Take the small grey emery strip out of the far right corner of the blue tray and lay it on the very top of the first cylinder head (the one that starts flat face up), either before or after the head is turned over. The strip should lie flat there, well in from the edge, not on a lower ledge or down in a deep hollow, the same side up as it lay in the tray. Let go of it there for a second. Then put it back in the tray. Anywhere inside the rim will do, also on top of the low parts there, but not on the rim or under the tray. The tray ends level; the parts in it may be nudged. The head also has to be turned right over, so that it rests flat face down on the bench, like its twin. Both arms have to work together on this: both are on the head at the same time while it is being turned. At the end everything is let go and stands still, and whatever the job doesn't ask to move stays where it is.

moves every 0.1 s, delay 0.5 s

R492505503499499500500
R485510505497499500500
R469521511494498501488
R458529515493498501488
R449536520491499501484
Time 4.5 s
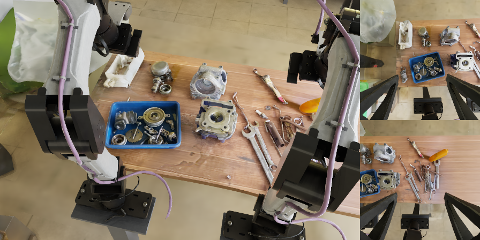C551 R578633386509589546598500479090 L460632412512588547597500475090

R447541523490501500490
R447542526490503500485
R447542526490504500490
R446541525491504500485
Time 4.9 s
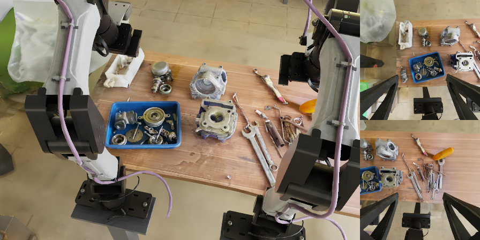C551 R566640389504591540599501487076 L460632412512588547597500475090

R445541525491503500490
R443540525491502500485
R442537527492502500490
R444535527493502500487
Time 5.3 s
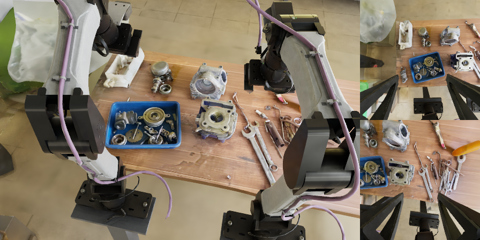C551 R546653396502596527600500493058 L460632412512588547597500475090

R446535524493501501492
R453534520494501501491
R457534516494501501495
R461533513494501501494
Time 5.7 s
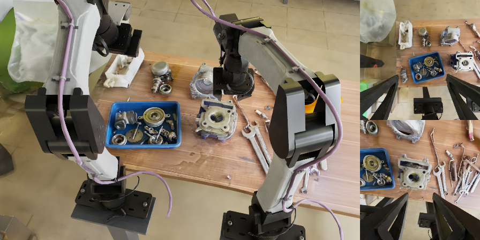C551 R529666402502599515600499496041 L460632412512588547597500475090

R463533512495501501500
R465534510495500501495
R466534509494500501500
R469531508495500501500
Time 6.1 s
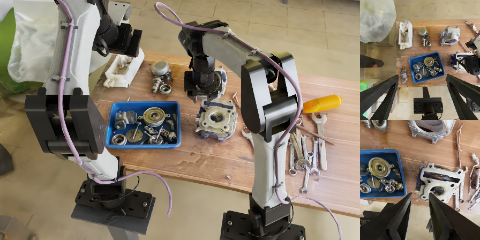C551 R513678410502600508600499498029 L460632412512588547597500475090

R472528507495500501500
R483518501496500500500
R491510499497501500500
R498505496497501499500
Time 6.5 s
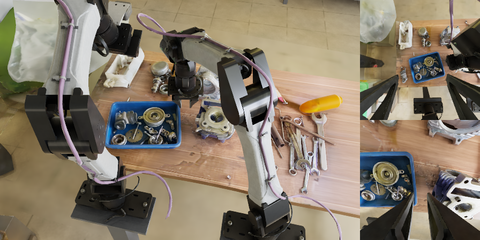C551 R501689414501600504600499499024 L460632412512588547597500475090

R499503496
R499503496
R500504496497500499500
R500505495497500499500
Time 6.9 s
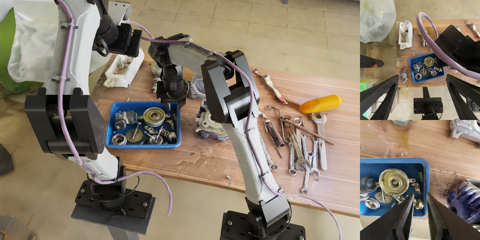C551 R495695417499600502600501500024 L460632412512588547597500475090

R501505495497500499500
R501503496
R500501498
hold
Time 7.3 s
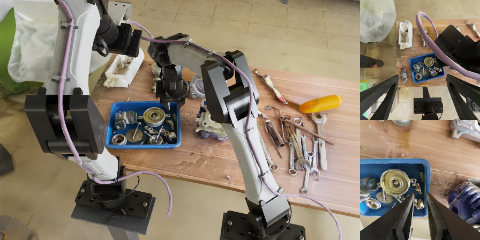C551 R494695417499600502600501499024 L460632412512588547597500475090

hold
hold
hold
R500502505500499499500
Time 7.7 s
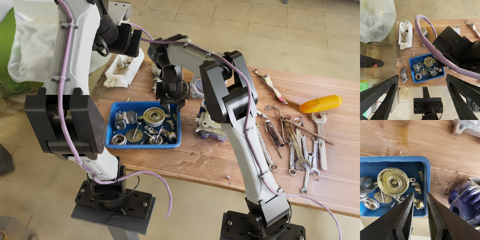C551 R495696416500600500600500499024 L460632412512588547597500475090

R500504508501498497500
R500509513501496495500
R501513514500495493500
R504519512500495494500
R506522507500495494500
R508521502500496495500
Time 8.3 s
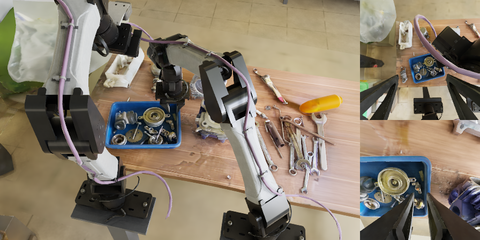C551 R494696417500600500600500499024 L460632412512588547597500475090

R507520503501497497500
R506516503501497498500
R505511503501498498500
R504508503
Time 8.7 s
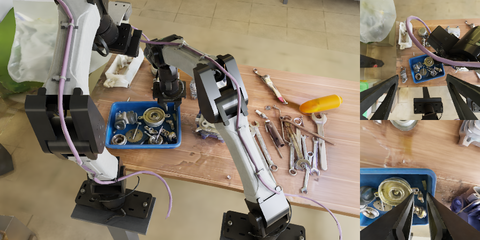C551 R493701421504600499600496501024 L460632412512588547597500475090

R505508502
R505508502
R505508502
R504508501
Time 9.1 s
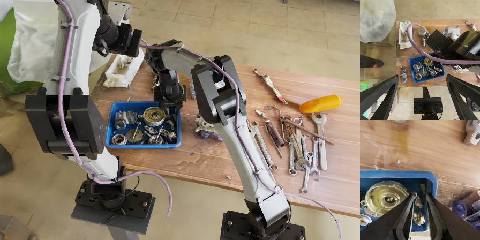C551 R493704421505600499600495503023 L460632412512588547597500475090

R503507501
R501505500
hold
hold
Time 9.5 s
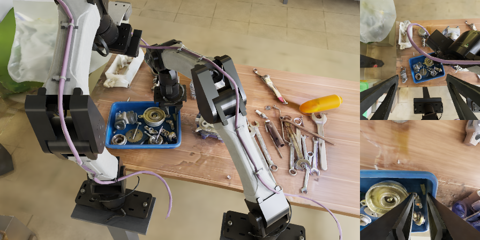C551 R494704421506600500600494503023 L460632412512588547597500475090

R500497500
R500497499
R499497499
R499497499
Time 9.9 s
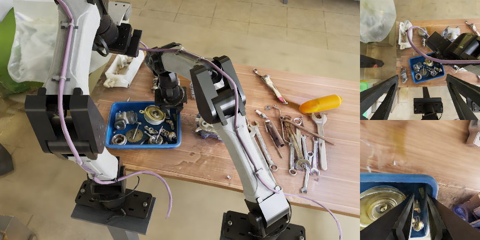C551 R494707421507600500600493504023 L460632412512588547597500475090

R499496500
R499497500
R499497500
R499497500
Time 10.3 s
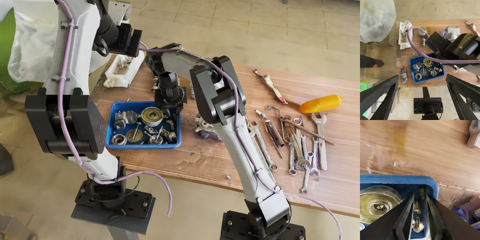C551 R494707421507600500600493504023 L460632412512588547597500475090

R501498500501500500495
R503500500501500500495
R503503500
R502504502
R501505504
R501508504
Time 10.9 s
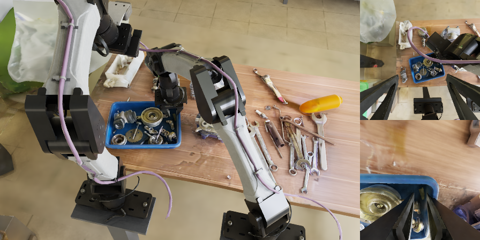C551 R494707421507600500600493504020 L460632412512588547597500475090

R502508503
R502508503
R501508503501500504495
R501507503501500508495
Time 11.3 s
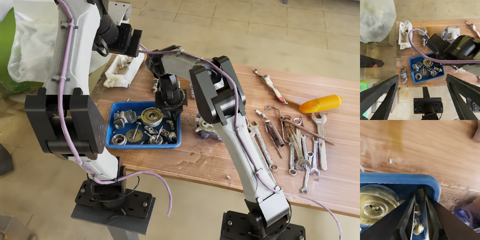C551 R495709420507600499600493505019 L460632412512588547597500475090

R502507503501500507495
R502507503500500505495
R503507504501500502495
R504507503501500500495
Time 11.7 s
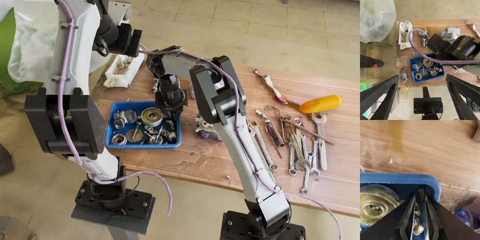C551 R494709420506600499600494505017 L460632412512588547597500475090

R504507503
R504507503
R503507503
R503506503
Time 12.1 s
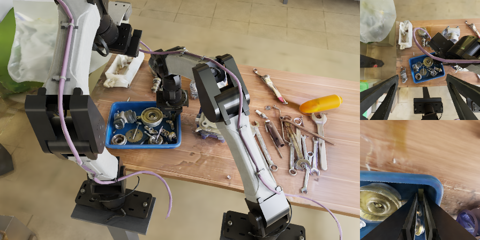C551 R494709420499600499600501505008 L460632412512588547597500475090

R503506502
R503506503
R503506502
R503506502
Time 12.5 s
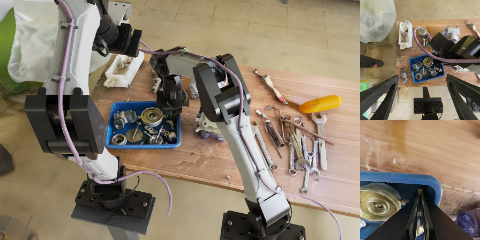C551 R494709420499600500600501505007 L460632412512588547597500475090

R503506502
R504506502
R504507502
R503506503
R503506503
R503506502
R503506503
R503506502
R503506502
R503505502
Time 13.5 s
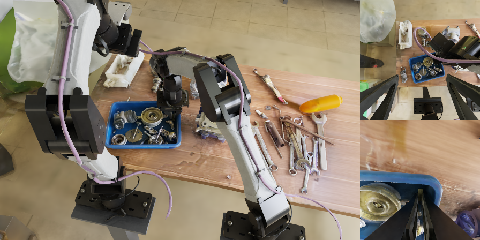C551 R494709420499600500600501505007 L460632412512588547597500475090

R503503502
R504498502
R504493502
R504481502
R504470502500499499500
R508453501501493499500
R511439499502488499500
R523431492503476498500
R532423488505465497500
R545426483506451496500
R555435478505442495500
R561455474505435493500
R561468475505432493500
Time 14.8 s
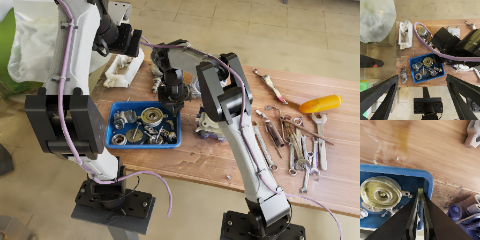C551 R496700420500600498599500515007 L460632412512588547597500475090

R553482479505436494500
R544489487507442496500
R524492497507459498500
R510491503506474499500
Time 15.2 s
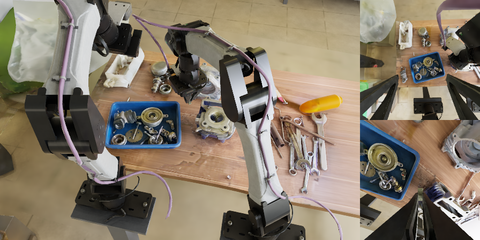C551 R514680412501600503576497565007 L460632412512588547597500475090

R499489508506485500500
R498489505505492500500
R498489502503496500500
R498490500503498500500
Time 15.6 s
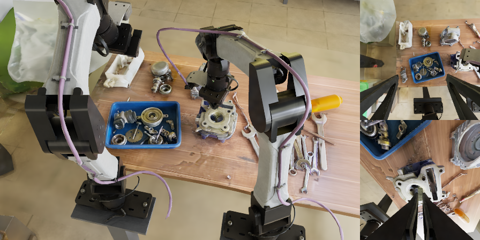C551 R528680405502600504539495592007 L460632412512588547597500475090

R499490500
R499491500
R498494500
R498498500
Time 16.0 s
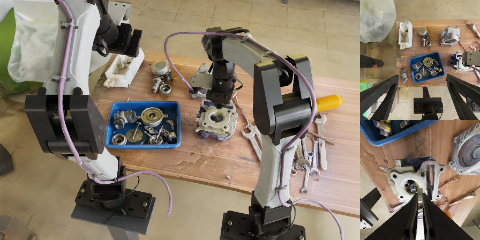C551 R529679407502600508529492596007 L460632412512588547597500475090

hold
hold
hold
hold
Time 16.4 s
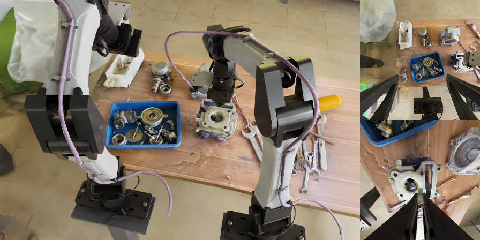C551 R529677408501599511528490596007 L460632412512588547597500475090

hold
hold
hold
hold
R501505501
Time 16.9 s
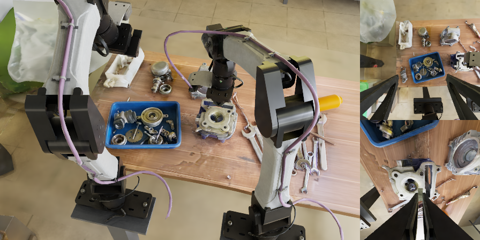C551 R528676408501599511527489596007 L460632412512588547597500475090

R502508502
R502514504500500500500
R503520506500500499500
R503524505
R504526504
R504523503
R503520502
R502516501
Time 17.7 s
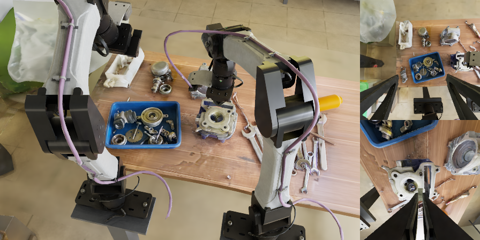C551 R528677409501599512527488595007 L460632412512588547597500475090

R503513500
R503512500499499499505
R503512499498499499505
R503512499
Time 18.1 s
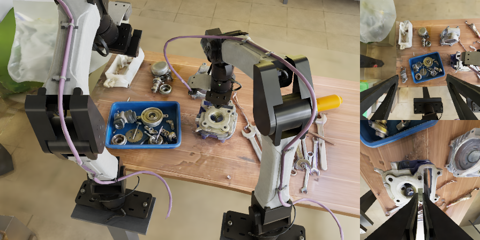C551 R528681409502599512527488595007 L460632412512588547597500475090

R503511498
R503510498
R503506499
R502500500
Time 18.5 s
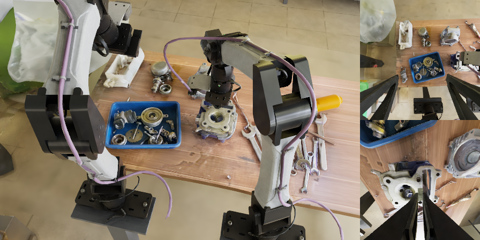C551 R528682410502599513527487595011 L460632412512588547597500475090

R502497500
R501494499500501500510
R501490499500501500510
R501488499500501500507
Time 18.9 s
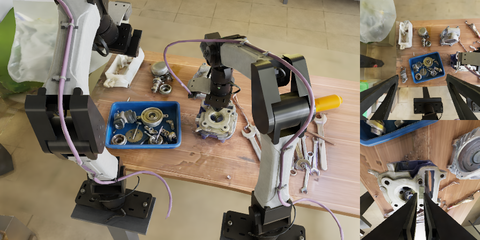C551 R528684409502599511526489596011 L460632412512588547597500475090

R500486499
R500486500
R500487501
R500488501
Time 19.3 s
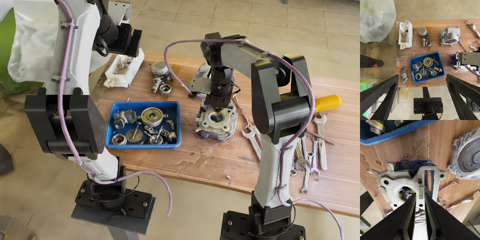C551 R528684409502599511526489596020 L460632412512588547597500475090

R499489501
R500489502
R499489502
R499490502
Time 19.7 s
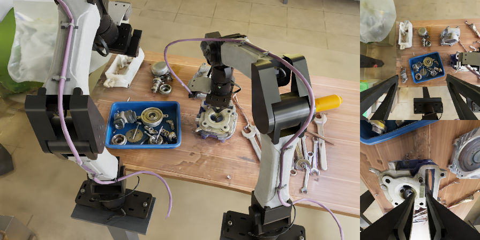C551 R529684409503599510526490596022 L460632412512588547597500475090

R500493500
R500495499
R500496499
R500496500
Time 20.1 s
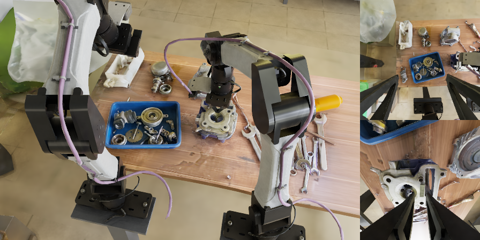C551 R528682409502599510526489596022 L460632412512588547597500475090

R500498500
R500499500
hold
hold
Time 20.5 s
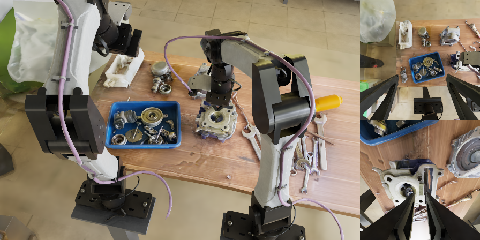C551 R529682409502599511526489596022 L460632412512588547597500475090

hold
R499505501
R498509502
R498512503
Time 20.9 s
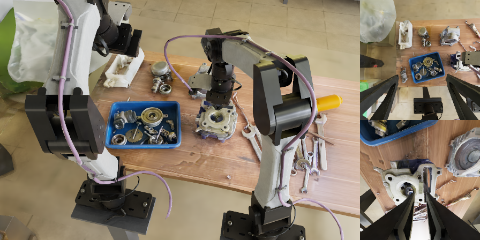C551 R529681409502599511527488596022 L460632412512588547597500475090

R499516502
R499519501
R499520500
R499517501
R499515501
R500514500498499499495
R500514499498499499495
R500514498497499499495
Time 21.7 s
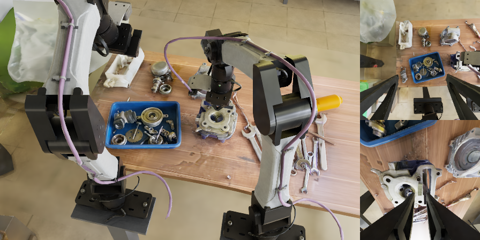C551 R528682410502599513527487595022 L460632412512588547597500475090

R500513498497499499495
R500509499498499500495
R500504499499499500495
R500503500500500500495
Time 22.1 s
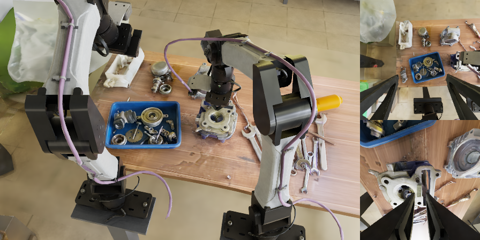C551 R528683410502599513527487595017 L460632412512588547597500475090

R500503500500500500495
R500503501
R500503502
R500503502
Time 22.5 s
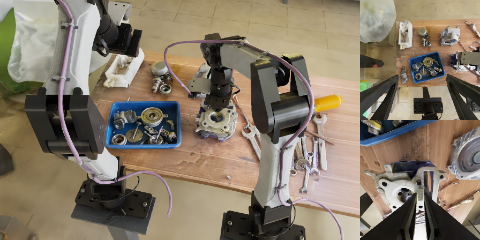C551 R528685410502599511527489596012 L460632412512588547597500475090

R500503502
R500503502
R500503502
R500503502
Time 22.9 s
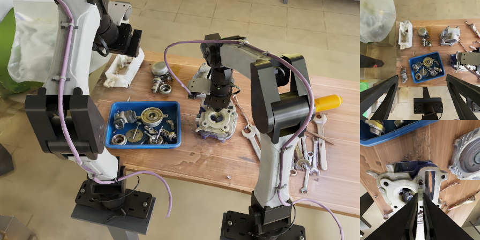C551 R528685409502599511527489596008 L460632412512588547597500475090

R500502502
R500503502
R500503502
R500503502
R500503502
R500503502
R500502502
R500502502
R500503502
R500503502
R500501502
R500499502
R500494501
R500488500
R494480501500505500500
R488473503500511501500
R475472508499525502500
R463479508497536503500
R456493507494546504500
R456504505493553504500
R458512505492558504500
R458516506493561505500
R458521506494559505500
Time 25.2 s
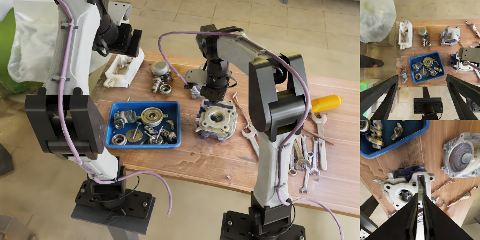C551 R522679414502599513542488590007 L460632412512588547597500475090

R459525505495556505500
R466529503496546505500
R472531502497537504500
R481529502498525504500
